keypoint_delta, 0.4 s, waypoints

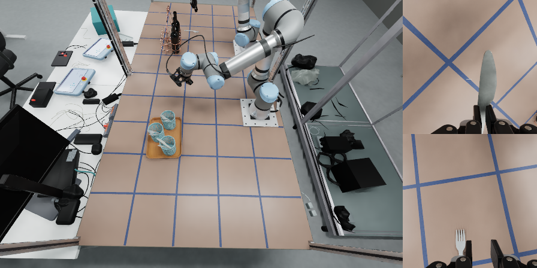R -14 805 1730, 34 94 -6, -18 0 -98, 25. L -83 831 875, -13 87 48, -69 -42 58, 10. Camera 1026, 4 87 49, 100 -4 0

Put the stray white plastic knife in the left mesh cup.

R500500500499500495501500504 L445475328457507455428498456
